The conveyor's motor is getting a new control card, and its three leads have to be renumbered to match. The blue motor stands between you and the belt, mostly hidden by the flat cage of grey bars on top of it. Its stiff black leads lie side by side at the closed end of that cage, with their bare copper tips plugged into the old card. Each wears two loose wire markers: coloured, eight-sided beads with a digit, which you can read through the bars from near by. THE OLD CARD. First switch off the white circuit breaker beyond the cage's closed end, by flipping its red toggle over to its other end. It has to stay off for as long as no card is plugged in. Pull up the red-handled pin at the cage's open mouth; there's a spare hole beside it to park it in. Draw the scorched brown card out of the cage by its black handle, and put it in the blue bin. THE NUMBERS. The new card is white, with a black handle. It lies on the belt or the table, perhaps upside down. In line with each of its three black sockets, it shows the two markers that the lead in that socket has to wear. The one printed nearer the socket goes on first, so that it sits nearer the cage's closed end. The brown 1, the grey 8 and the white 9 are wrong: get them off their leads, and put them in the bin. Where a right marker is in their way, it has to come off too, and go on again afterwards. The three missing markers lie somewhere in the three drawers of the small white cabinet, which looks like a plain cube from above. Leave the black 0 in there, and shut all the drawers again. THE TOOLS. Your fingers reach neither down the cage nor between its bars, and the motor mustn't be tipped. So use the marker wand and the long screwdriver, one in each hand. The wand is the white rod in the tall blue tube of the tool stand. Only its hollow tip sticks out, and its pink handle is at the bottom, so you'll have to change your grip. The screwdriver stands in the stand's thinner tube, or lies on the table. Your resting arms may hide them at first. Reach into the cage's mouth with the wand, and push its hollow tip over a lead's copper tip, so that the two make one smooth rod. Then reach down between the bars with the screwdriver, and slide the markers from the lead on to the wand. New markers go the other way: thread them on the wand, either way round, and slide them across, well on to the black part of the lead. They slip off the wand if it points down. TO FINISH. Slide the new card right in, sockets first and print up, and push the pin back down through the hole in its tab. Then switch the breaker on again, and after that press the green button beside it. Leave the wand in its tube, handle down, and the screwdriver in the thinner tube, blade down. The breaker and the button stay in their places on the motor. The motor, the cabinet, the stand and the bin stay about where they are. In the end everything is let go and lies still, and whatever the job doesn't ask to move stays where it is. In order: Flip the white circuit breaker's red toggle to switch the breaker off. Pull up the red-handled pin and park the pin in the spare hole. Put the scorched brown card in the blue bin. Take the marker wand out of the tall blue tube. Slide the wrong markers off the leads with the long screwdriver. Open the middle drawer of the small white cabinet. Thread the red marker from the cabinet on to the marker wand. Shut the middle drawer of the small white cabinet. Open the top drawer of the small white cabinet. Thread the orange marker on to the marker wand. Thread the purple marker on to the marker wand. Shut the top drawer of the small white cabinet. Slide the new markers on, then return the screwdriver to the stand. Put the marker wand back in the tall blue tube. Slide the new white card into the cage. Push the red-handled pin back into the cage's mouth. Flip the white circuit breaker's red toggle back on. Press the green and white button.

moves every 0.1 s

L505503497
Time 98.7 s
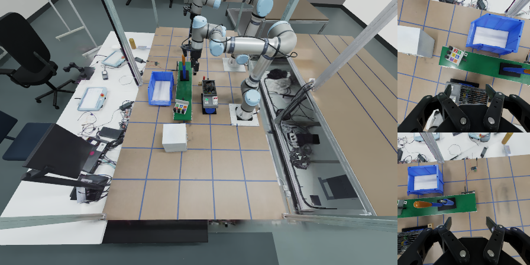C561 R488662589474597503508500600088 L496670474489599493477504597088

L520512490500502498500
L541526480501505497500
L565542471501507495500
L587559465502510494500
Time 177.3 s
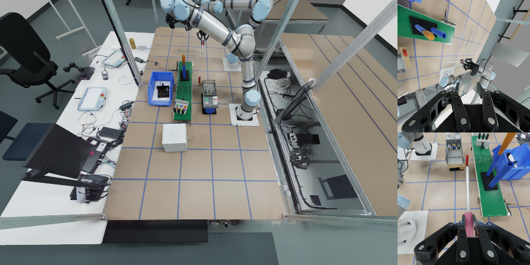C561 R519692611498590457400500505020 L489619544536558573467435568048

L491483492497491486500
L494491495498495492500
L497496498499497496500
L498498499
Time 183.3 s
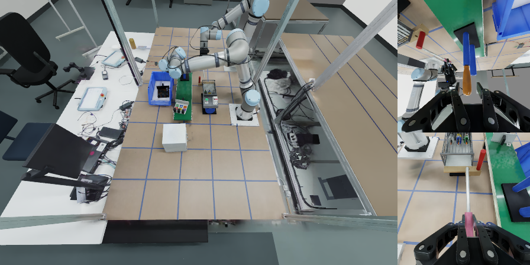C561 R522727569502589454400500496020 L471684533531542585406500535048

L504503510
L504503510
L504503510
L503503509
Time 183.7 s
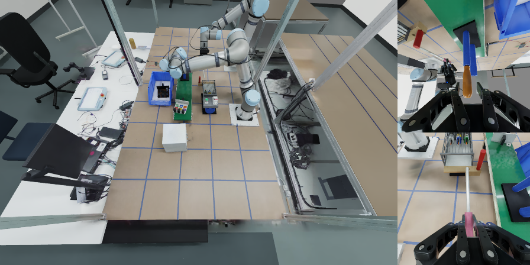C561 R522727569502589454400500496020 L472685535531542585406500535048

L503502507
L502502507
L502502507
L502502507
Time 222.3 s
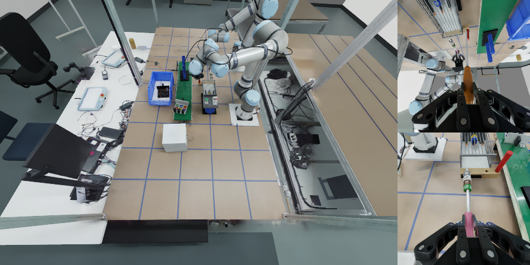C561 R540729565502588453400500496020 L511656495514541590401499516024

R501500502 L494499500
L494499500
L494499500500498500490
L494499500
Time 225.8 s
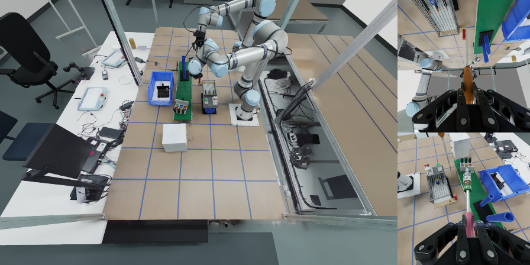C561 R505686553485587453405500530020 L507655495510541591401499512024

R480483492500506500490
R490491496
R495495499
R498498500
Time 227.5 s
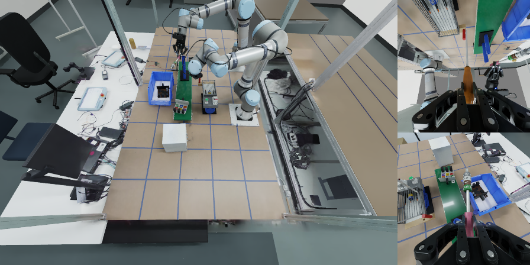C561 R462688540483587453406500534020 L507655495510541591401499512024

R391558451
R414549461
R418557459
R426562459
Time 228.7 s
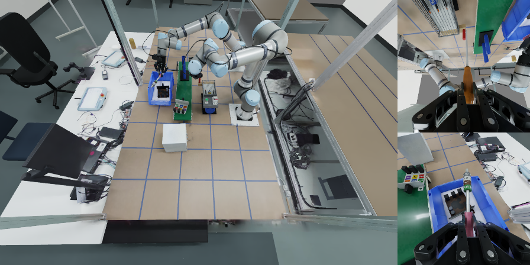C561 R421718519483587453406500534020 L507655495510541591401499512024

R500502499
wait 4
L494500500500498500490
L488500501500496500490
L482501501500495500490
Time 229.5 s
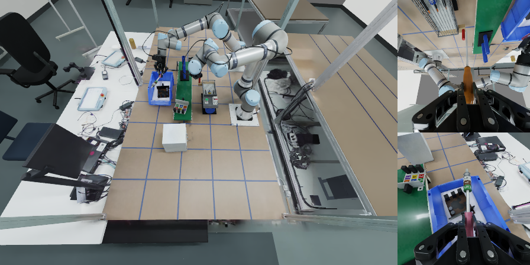C561 R421718519484587453406501534020 L506655495509541591401499511024

L478501502500494500490
L476502502500494500490
L475502503500494499490
R499498500 L474502503500494499490
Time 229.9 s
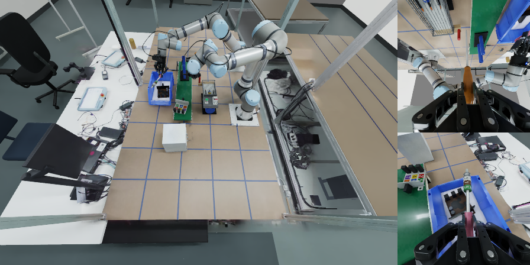C561 R421719519484587453406501534020 L501655496505541591400499506024

R499498500 L478502502500494499490
R499498500 L478502502501494500490
L478502502501494500490
L477502502501494500490
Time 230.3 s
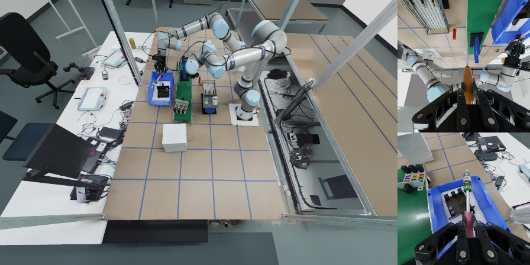C561 R421718519483587453406500534020 L495655496500541591400499500024

L476502502500494500490
L475502502500494500490
L474502502500494500490
L474502503500493500490
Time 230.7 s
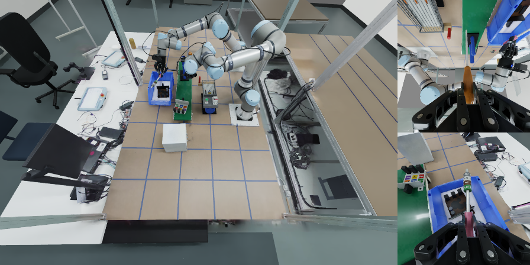C561 R421718519483587453406500534020 L489656497495541591400499495024

L478502502500494500490
L478502502500494499490
L478502502500494499490
L477502502500494499490
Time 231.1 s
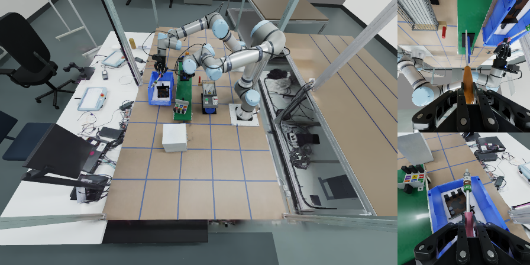C561 R421718519483587453406500534020 L484656497491541591400499490024

L476503503500494500490
L475503503500494500490
L475503503500494500490
L474502503500494500490
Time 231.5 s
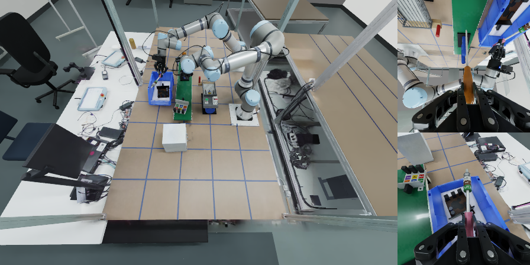C561 R421718519483587453406500534020 L478656498486541590401499485024

L478502502501495500490
L478502502501494500490
L478502502501494500490
L477502502500494500490
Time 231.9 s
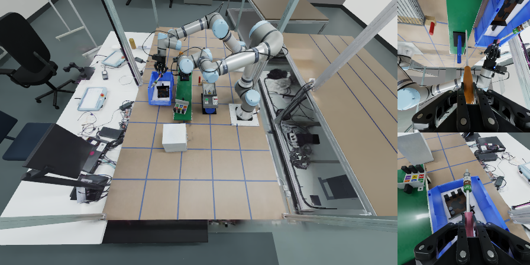C561 R421718519483587453406500534020 L473656498481541589402499480024

L476503502500494499490
L475503502500494499490
L475503502500493499490
L475503503500493500490
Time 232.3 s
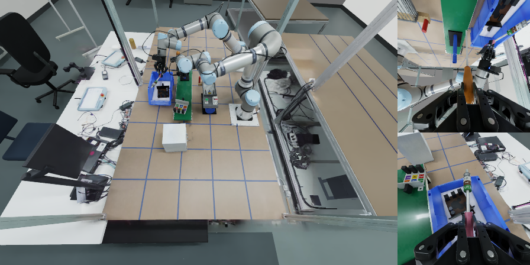C561 R421718519483587453406500534020 L467657499477541588403499475024

L479502502500494500490
L479502502500494500490
L478502502500495500490
L477502502500494500490
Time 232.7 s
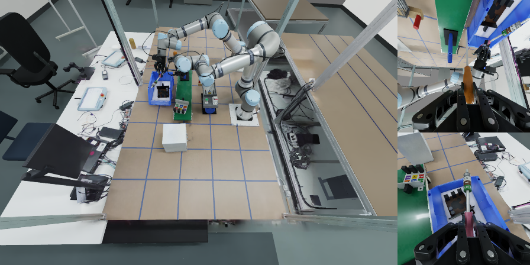C561 R421718519483587453406500534020 L462657499472541587405499470024

L475503503500494500490
L475503503500494500490
L474503503500494500490
L474503502500493500490
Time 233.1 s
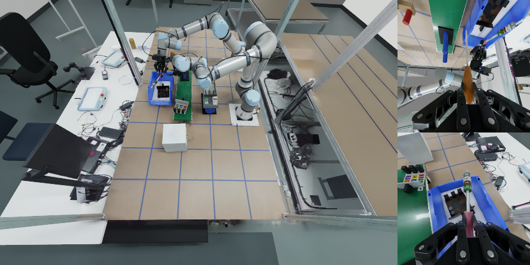C561 R421718519483587453406500534020 L456658500468541585406499466024

L478502502500494500490
L478502502500494500490
L478502502500494500490
L476502502500494500490
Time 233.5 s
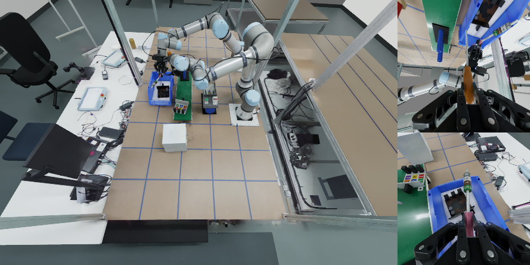C561 R421718519483587453406500534020 L451658500464541584408499461024

L475502502500494500490
L474502502500494500490
L474502502500494500490
L474502502500493500490
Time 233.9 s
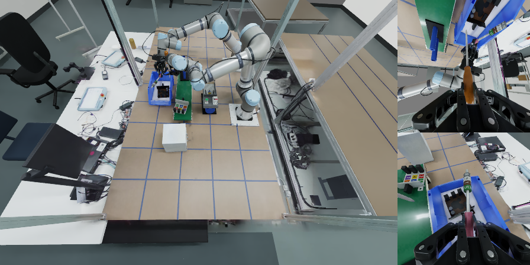C561 R421718519483587453406500534020 L445658501459541582410499456024

L478502502500494500490
L478502502500494500490
L478502502500494500490
L476502502500494500490
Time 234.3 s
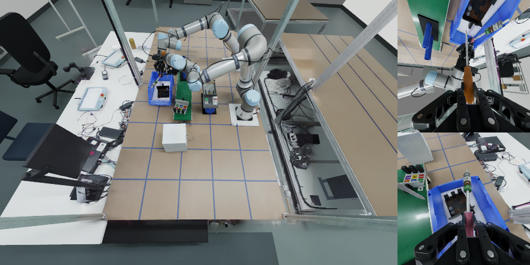C561 R421718519483587453406500534020 L440658501455541580413499452024

L475502502500494500490
L474502502500494500490
L474502502500494500490
L475502502500494500490
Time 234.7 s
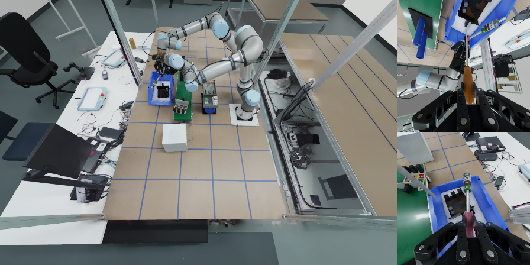C561 R421718519483587453406500534020 L434659502452541578415499448024

L478502502500494500490
L479502501500494499490
L481502501500495499490
L482502501500495500490
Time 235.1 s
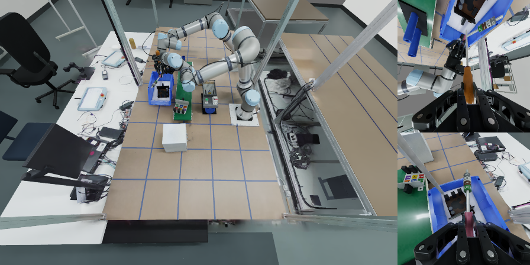C561 R421718519483587453406500534020 L429659502448541575418499443024

L483502501500496500490
L484502501500496500490
L486502501500497500490
L487502501500497500490
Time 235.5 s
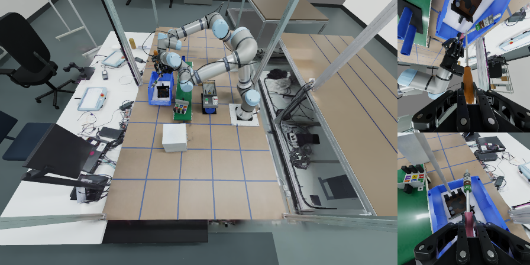C561 R421718519483587453406500534020 L425659503445541573420499441024

L488502501
L489502501500497500490
L490502501
L491502501
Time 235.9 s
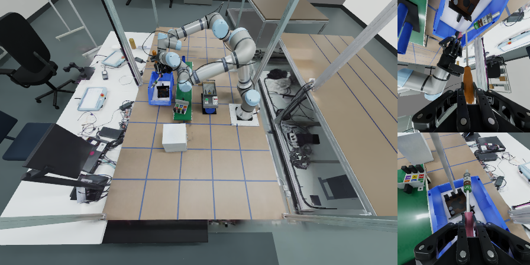C561 R421718519483587453406500534020 L423659503444541572421499439024

L492502501500498500490
L492502501
L493501500
L494501500500498500490
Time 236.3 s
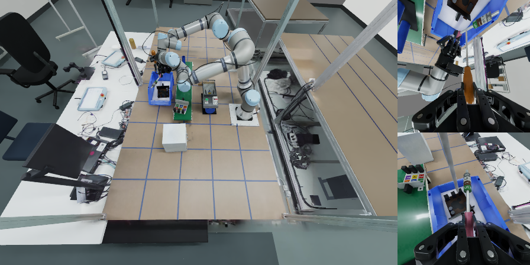C561 R421718519483587453406500534020 L421659503443541571422499438024

L494501500
L495501500
L495502501
L495502501
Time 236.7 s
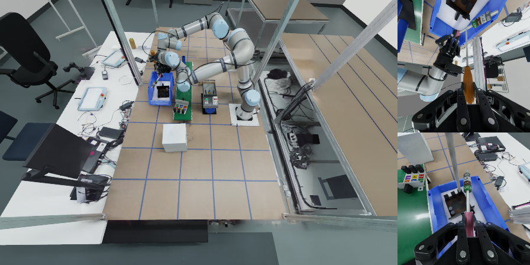C561 R421718519483587453406500534020 L420659503442541571422499437024

L495502501500499500490
L494502500
L494501500
L494501500500498500490
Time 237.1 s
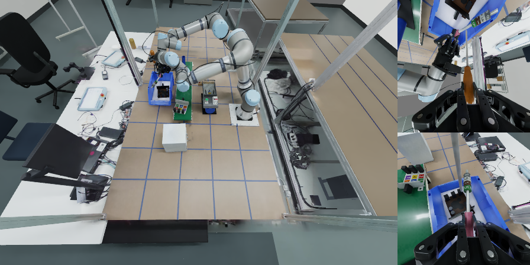C561 R421718519483587453406500534020 L419660503442541570423499437024

L495501500
L496501500
L497501500
L498502500
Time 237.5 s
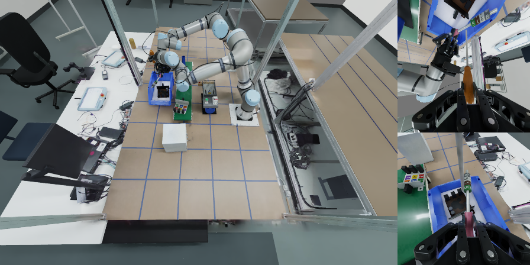C561 R421718519483587453406500534020 L418660503441541570424499436024

L498502500
L499501500
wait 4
R500505500 L500505500
R500510500 L500510500
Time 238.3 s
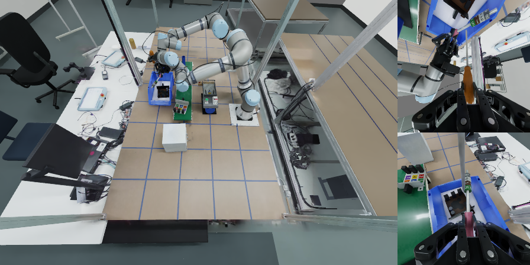C561 R421718519483587453406500534020 L418660503441541569424499435024

R500514500500500499490 L500515499
R501519500500500498490 L500519499
R501521500500500497490 L500520498
R501521499500500497490 L499521498
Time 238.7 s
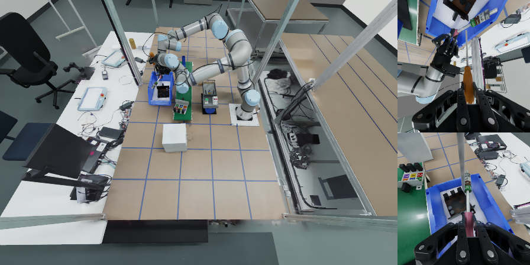C561 R421721519484587453406501534020 L418663503441541569424499435024

R501521499500501497490 L499521497
R501521499500501497490 L499521497
R500520499500501497490 L499521497
R500520499500501497490 L499522497
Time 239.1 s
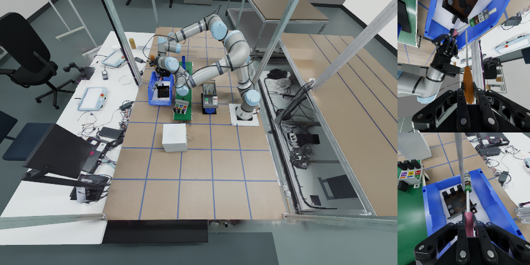C561 R421726519486587454406504535020 L417669503441541570424499435024

R500520499501501497490 L499522498501500500490
R500520499501500497490 L499522498
R500520499 L499521498
R501520499501500497490 L499521497
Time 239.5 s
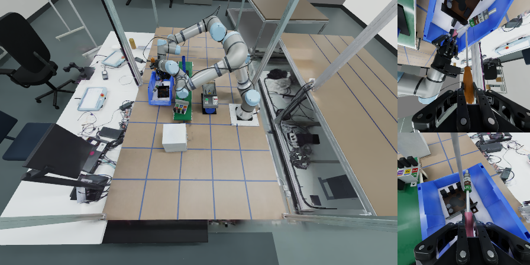C561 R421731519488588454407506535020 L417674502441540570424499436024

R501518499 L499521497
R501516499 L499521497
R501513499 L500517498
R500511499501500499490 L500516498
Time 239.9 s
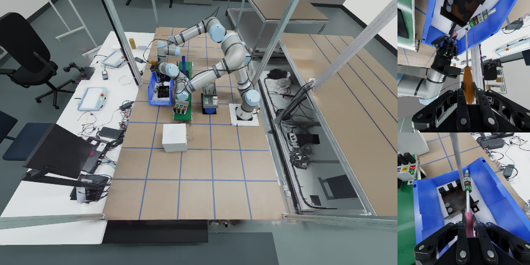C561 R421735518489588455407507535020 L417678502441540570424499435024

R500510499 L500515499
R500509500 L500512499
R500507500 L500512499
R500505500 L500512499
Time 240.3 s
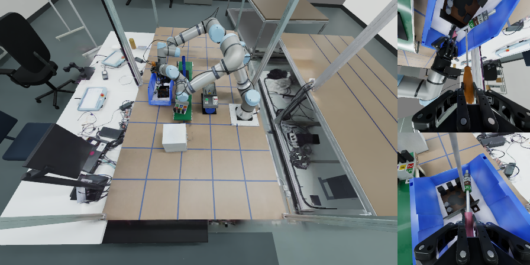C561 R421736519490589455407507535020 L417681502441540570424499435024

R500503499 L500511499
R500502499 L500511499
L500510499
L500510500
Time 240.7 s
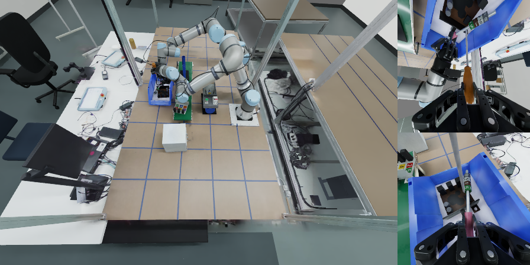C561 R421737518490589455407507535020 L417684502441540570424499435024

L500509500
L500508500
L500507500
L500507500
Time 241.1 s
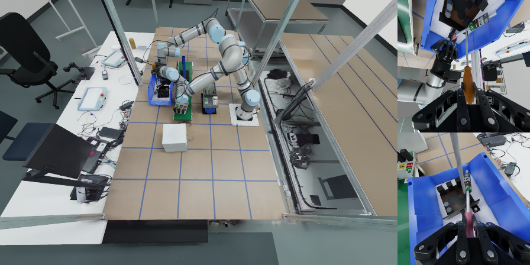C561 R421737518490589455407507535020 L416685502441540570424499435024

L501506500
L501506500
L501506500
L500505500
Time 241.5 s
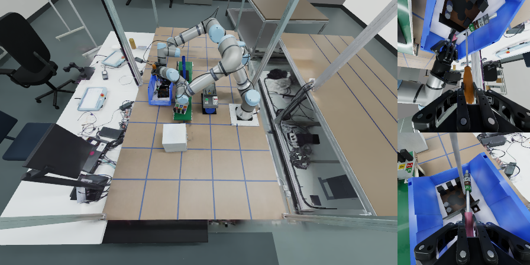C561 R421737518490589455407507535020 L417687502441540570424499435024

L500505500
L500505500
L500505500
L501505500
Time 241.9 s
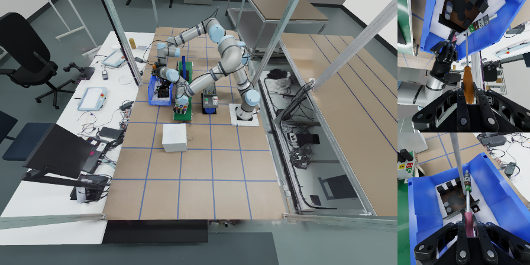C561 R421737518490589455407507535020 L416687502441540570424499435024

L501505500
L501505500
L500505500
L500505500
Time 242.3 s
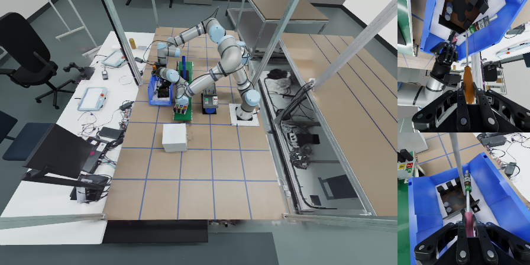C561 R421737518490589455407507535020 L417688502441540570424499435024

L500504500
L500503500
hold
hold
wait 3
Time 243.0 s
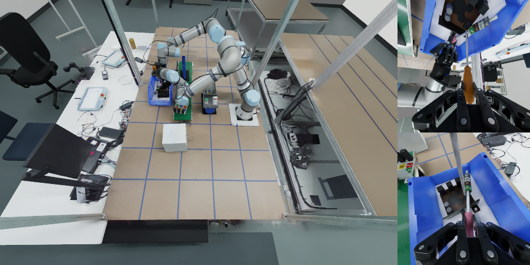C561 R421737518490589455407507535020 L416689502441540570424499435024

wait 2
L499500497
L497501494
L496501491
L495501488
L495501487
L495501486
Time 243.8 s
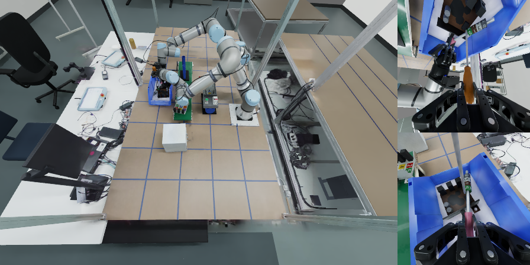C561 R421737518490589455407507535020 L416690500441540570424500435024

L495500486
L494500486
L494500486
L494500486
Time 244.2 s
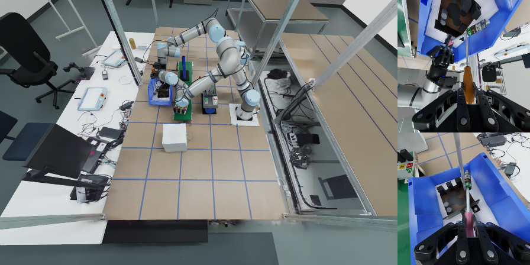C561 R421737518490589455407507535020 L414690496441540570424500435024

L494500486
L495500486
L495500486
L495500486
